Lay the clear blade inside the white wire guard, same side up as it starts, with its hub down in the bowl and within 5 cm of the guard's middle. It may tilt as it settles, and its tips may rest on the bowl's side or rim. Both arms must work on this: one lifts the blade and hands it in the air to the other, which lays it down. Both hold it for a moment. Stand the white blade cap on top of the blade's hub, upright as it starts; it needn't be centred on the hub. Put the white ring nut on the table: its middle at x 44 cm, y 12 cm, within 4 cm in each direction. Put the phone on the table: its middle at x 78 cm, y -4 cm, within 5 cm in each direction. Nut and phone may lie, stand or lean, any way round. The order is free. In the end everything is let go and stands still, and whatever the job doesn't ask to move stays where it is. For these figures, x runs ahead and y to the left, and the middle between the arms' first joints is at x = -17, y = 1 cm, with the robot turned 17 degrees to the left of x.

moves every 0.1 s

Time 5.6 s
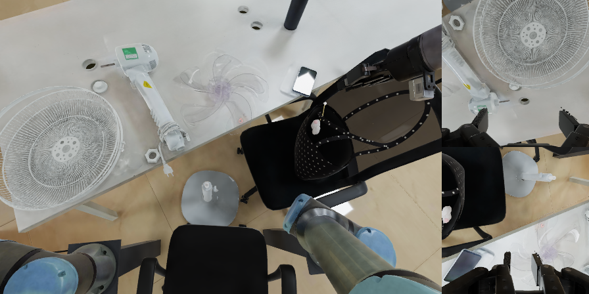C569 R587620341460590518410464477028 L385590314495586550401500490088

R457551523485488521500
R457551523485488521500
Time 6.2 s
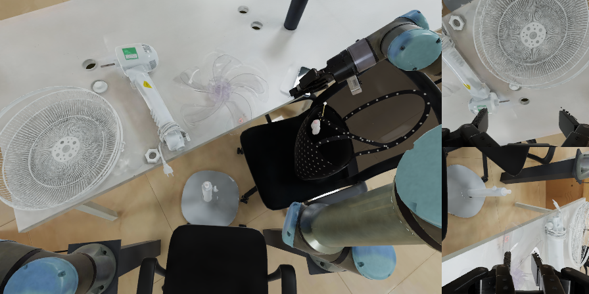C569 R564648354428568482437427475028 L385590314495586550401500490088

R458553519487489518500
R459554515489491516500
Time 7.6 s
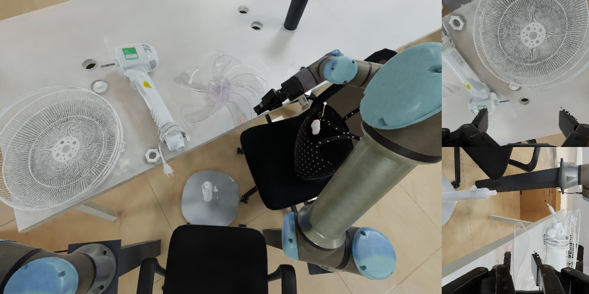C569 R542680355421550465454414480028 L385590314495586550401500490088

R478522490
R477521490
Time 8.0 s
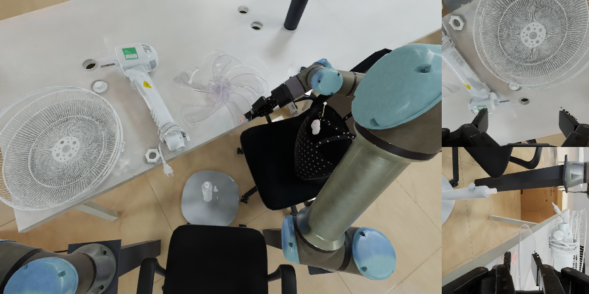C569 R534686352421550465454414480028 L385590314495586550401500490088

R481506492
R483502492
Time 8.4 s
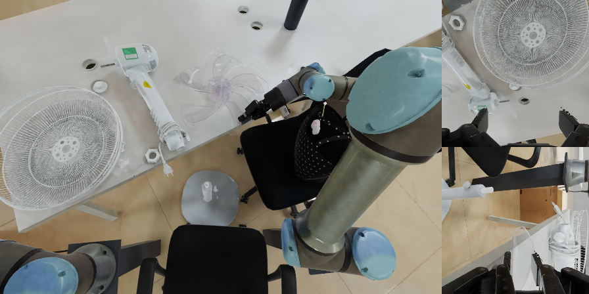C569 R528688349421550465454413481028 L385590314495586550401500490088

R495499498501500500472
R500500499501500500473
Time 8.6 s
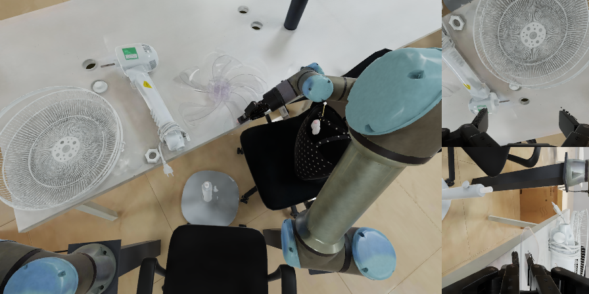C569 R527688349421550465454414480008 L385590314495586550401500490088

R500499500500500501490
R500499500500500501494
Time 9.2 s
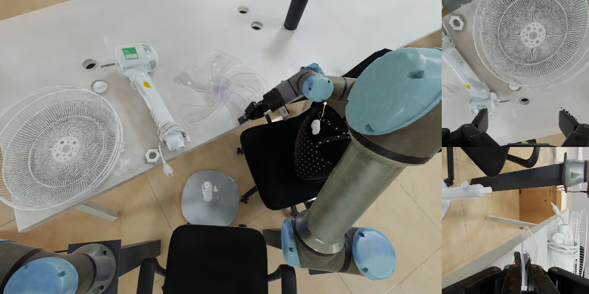C569 R527687349420549465455413481005 L385590314495586550401500490088

R502476502498501506495
R504455503497501511495
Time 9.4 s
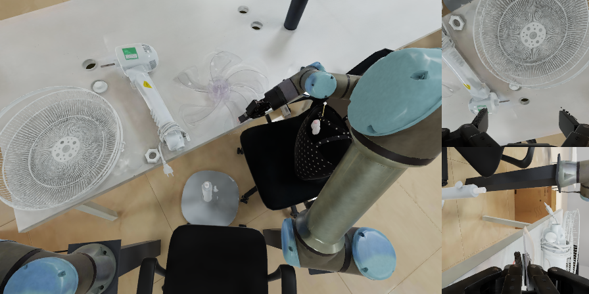C569 R527682349418545464458411483004 L385590314495586550401500490088

R504443503496501514496
R504446503497501513496
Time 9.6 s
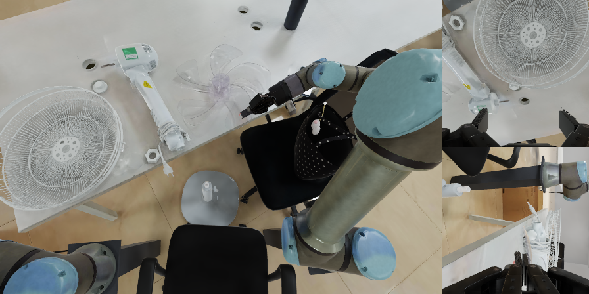C569 R528672349414537464467407485004 L385590314495586550401500490088

R503458502497501510496
R502478501499500505497
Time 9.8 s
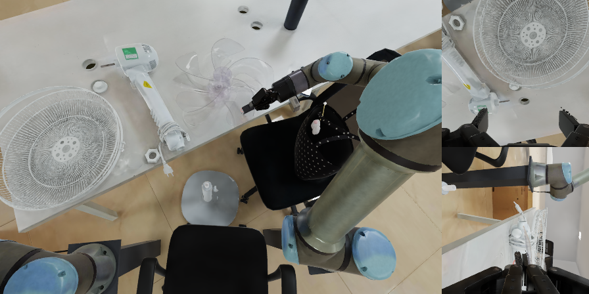C569 R529665349412531463472405487003 L385590314495586550401500490088

R501490501
hold
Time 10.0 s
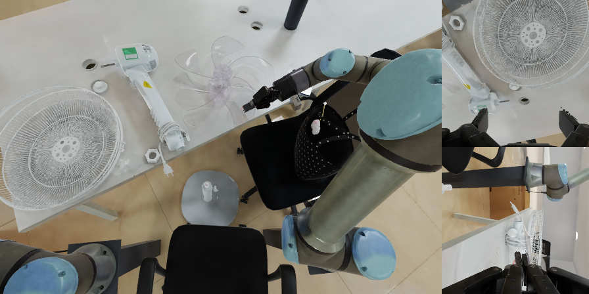C569 R529664349412530463473405487003 L385590314495586550401500490088

hold
hold
R494493498 L507504505498500500500
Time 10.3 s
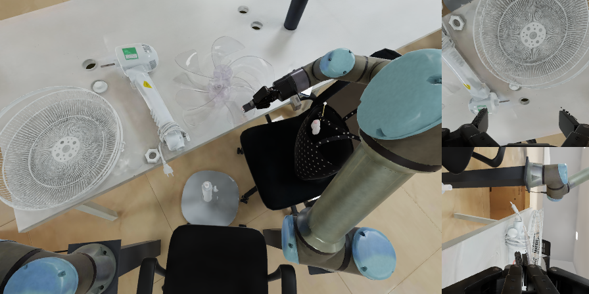C569 R529664349412530463473405487003 L385590314495587550401500490088

R487487494 L515508509496501500500
R472476487 L529516519492501500500
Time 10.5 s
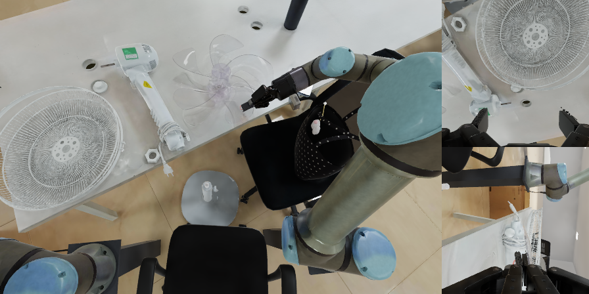C569 R526661348412530463473405487003 L388592316495588547400500490088

R462471482 L538520525490501499500
R449470476 L548526532487501499500
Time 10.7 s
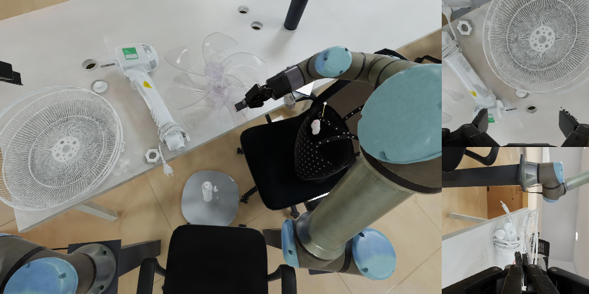C569 R518656345412530463473405487003 L395596321496591541400500491088

R443473474 L552527533486502499500
R438481470 L554529534485502499500
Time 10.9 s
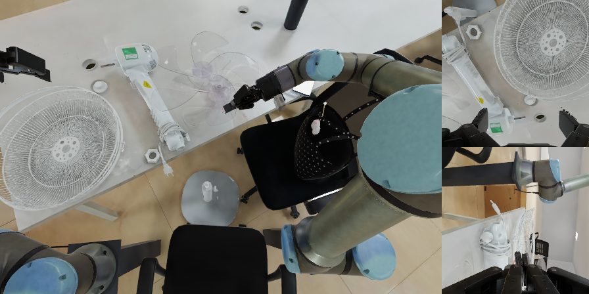C569 R508651340412530463473405487003 L405601327497594533400499492088

R437487470 L554529534485502499500
R436495469 L554529535485502499500
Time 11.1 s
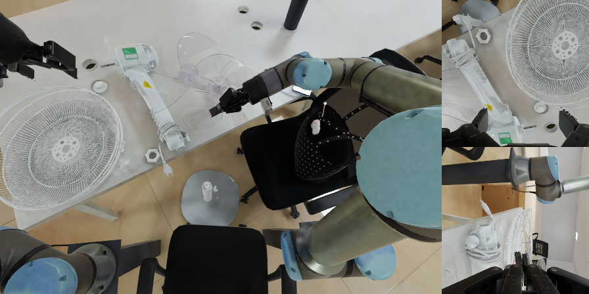C569 R497649335412530463473405487003 L414606333498597524400500493088

R435497469 L555529535485502499500
R435498469 L553530534485502499500
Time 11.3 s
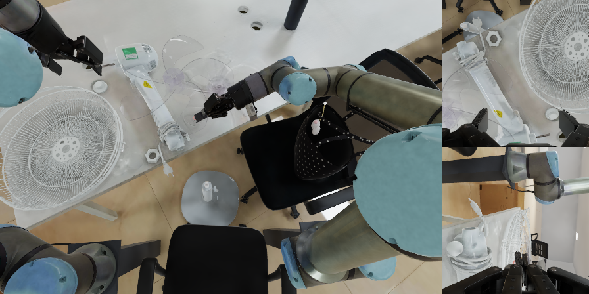C569 R485649329412530463473405486003 L424611340499599514400500495088

R435497469 L553531533486502499500
R439498471 L542537527489501499500
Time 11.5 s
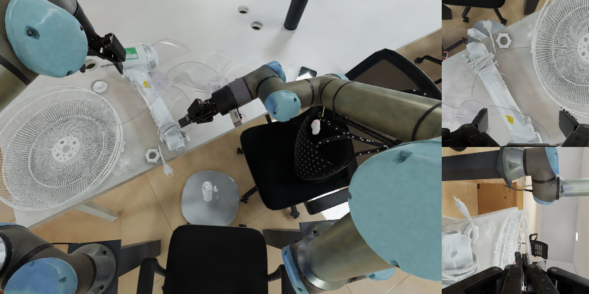C569 R473648324412531463473405486003 L433617346500600506400500496088

R444499473 L532541520492501500500
R457500479 L515539510495500500500
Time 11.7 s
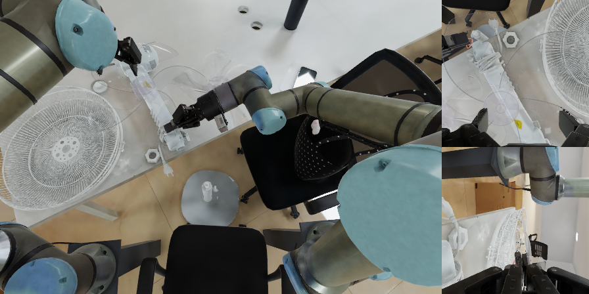C569 R463648319412530463473405486003 L438624349500600501400500496088

R468500484 L508532505
R484501492 L501518500
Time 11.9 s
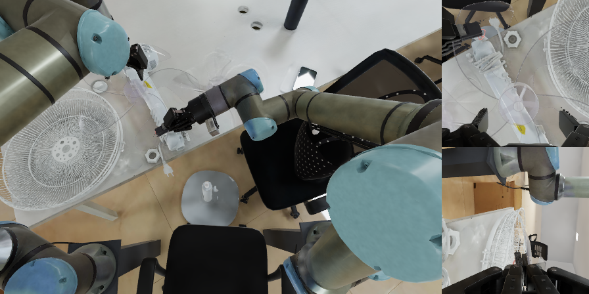C569 R458648317412530463473405487003 L439630350500600500400500496088

R493500496 L500508500
hold
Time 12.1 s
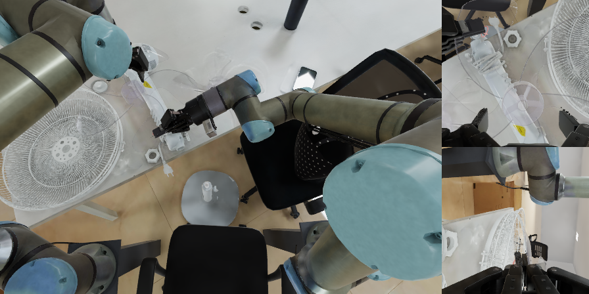C569 R458648316412530463473405487003 L439631350500600500400500496088

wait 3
L499510501
L499521502
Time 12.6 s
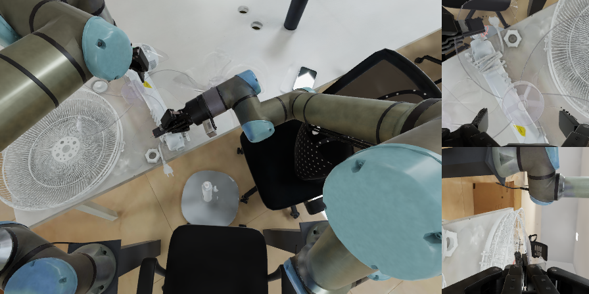C569 R458648316412530463473405487003 L439632350500600500400500496088

L498531502
L499532501
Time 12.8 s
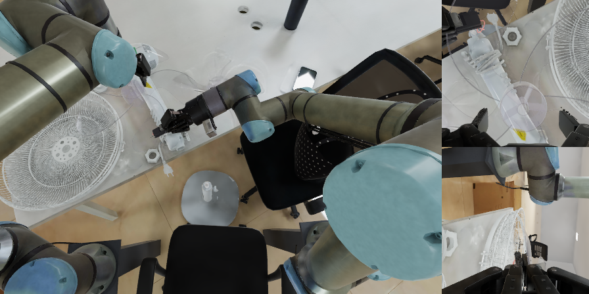C569 R457648316412530463473405487003 L439638350500600500400500496088

L499529501
L499525500
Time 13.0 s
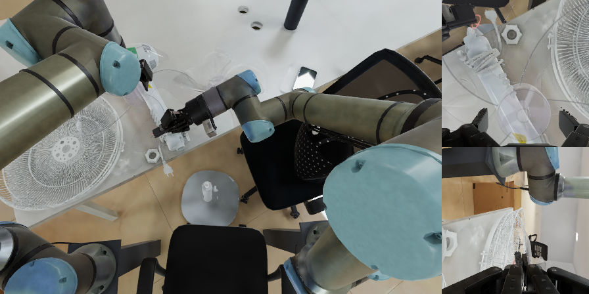C569 R457648316412530463473405487003 L439643350500600500400500496088

L499515500501500500460
L499507500501500500460
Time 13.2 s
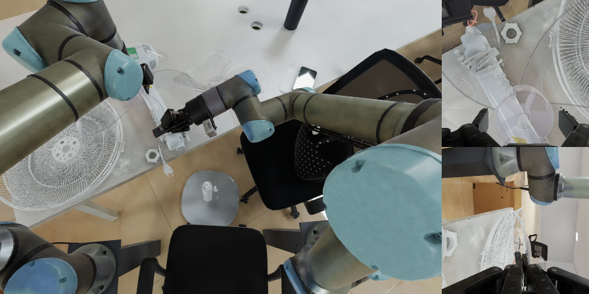C569 R457648316412530463473405487003 L439646350500600500400500496079

L500501500501500501460
L501499500500500500460
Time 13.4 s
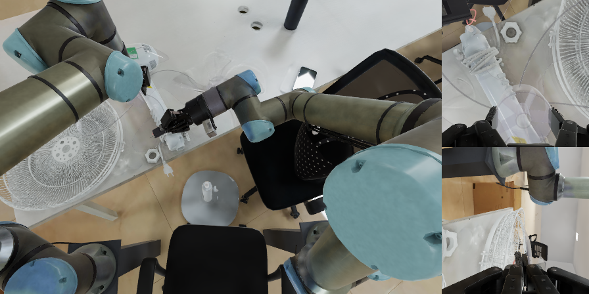C569 R457648316412530463473405487003 L438646350500600501400500496066

L500499500500500500460
L500500500500501500460
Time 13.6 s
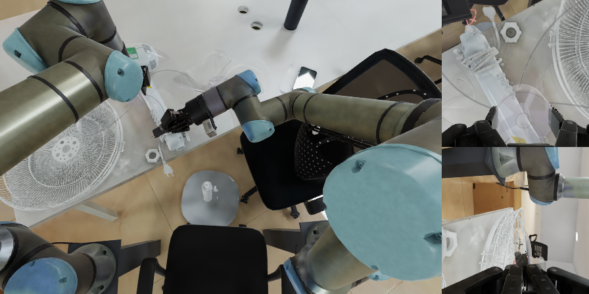C569 R457648316412530463473405487003 L438646350500600501400500496066

L501500500500501500460
hold
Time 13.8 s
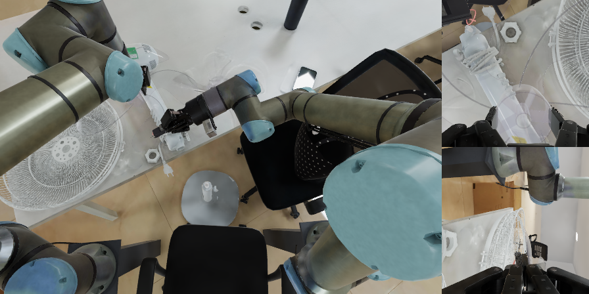C569 R457648316412530463473405487003 L438646350500600501400500496066

hold
hold
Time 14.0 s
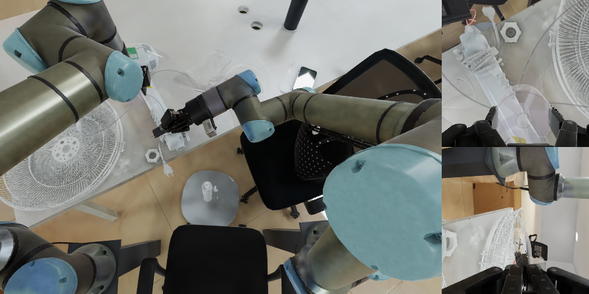C569 R457648316412530463473405487003 L438646350500600501400500497066

R500500500500500500539
R500500500500500500539
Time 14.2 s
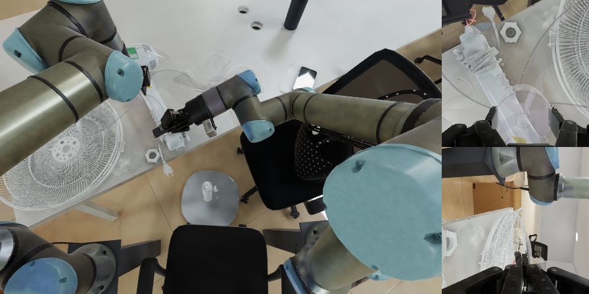C569 R457648316412530463473405487010 L439646350500600501400500497066

R500500500500500500538
R500501500500500500525
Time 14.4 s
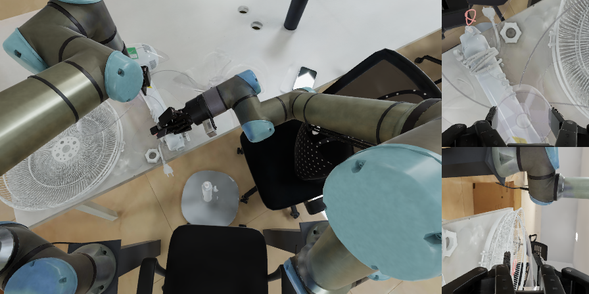C569 R457648316412530463473405487035 L439646350500600501400500497066

R510497504500500500512
R519494508
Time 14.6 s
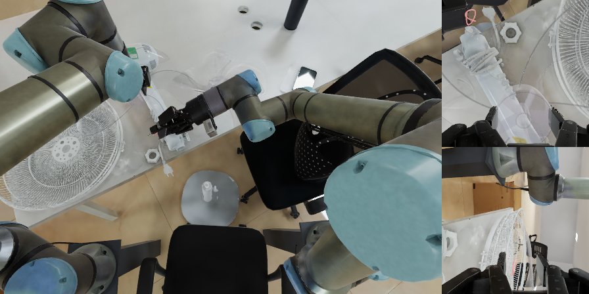C569 R459647317412530463473405487041 L439646350500600501400500497066

R539488517499501499500
R550486521
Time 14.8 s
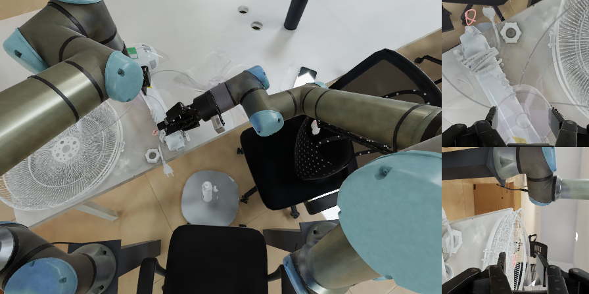C569 R466645320412530463472405488041 L439646350500600501400500497066

R563490530500503494540 L490500497
R565498534500505490540 L480501493500501500490
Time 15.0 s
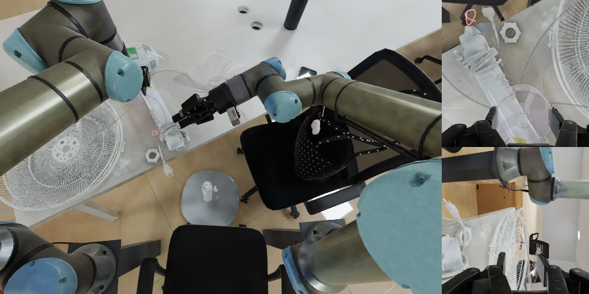C569 R477643325413534465469406488049 L437646350500600501400500497066

R566509539500508485540 L467501487500502500490
R565514539500510483532 L463501485500503500490
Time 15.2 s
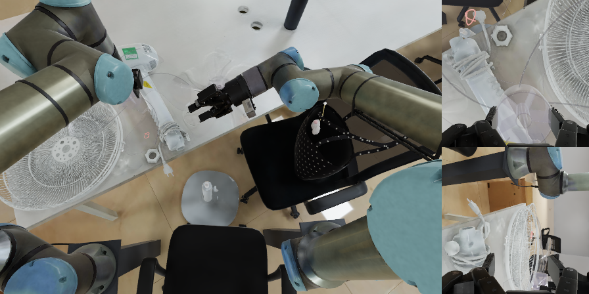C569 R489645332415542469459409490075 L431646347500600500400500499066

R565517540499511481519 L459501483500503500490
R565517540499511481506 L459501484500503500490
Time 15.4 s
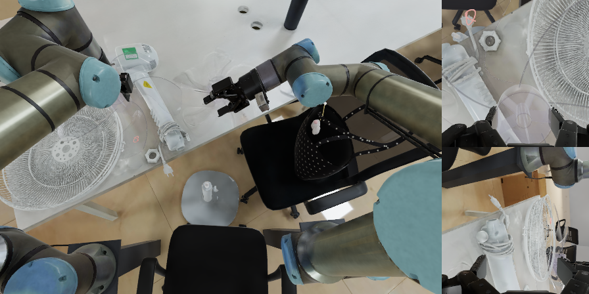C569 R501648339418552475448415493087 L424647344499600500400499501066

R565517540499510481500 L459500483500503500490
R565517540500510481500 L460500484500503500490
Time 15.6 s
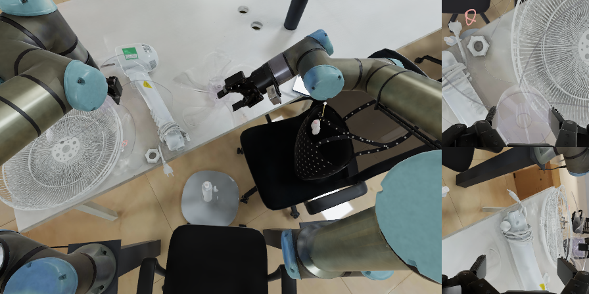C569 R512651347424561480438422497087 L417647342499600500400499503066

R565517540499511481500 L460501483500503500490
R565518539499511482500 L459502483500503500490
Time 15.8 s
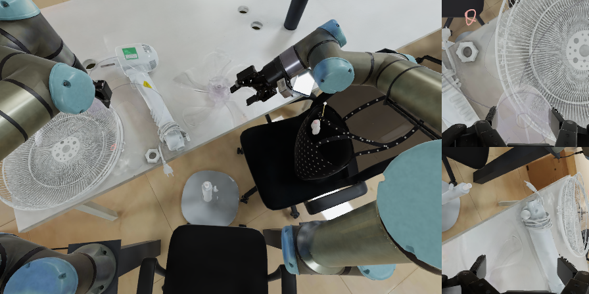C569 R524654354430570485429429501087 L410647339499600500400499505066

R566518539499511482500 L459501483500503499490
R566518540499510481500 L459501484500503499490
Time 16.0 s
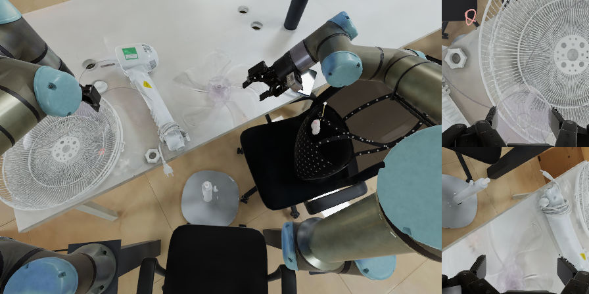C569 R535657361438577489422438506087 L403647336500600500400500507066

R566518540499511481500 L460501484500503500490
R565518540499511481500 L460501483500504500490
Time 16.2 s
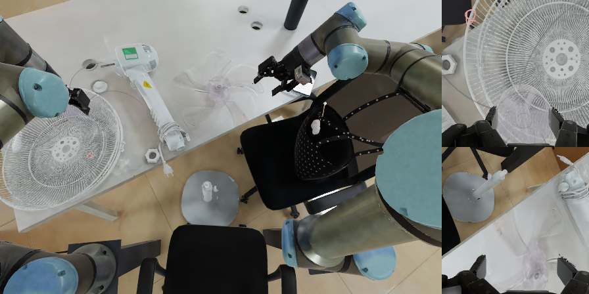C569 R547660368447584492415448512087 L396648333500600500400500509066

R566518539499511481500 L460501483500503500490
R566517539499510481500 L459501483500503500490
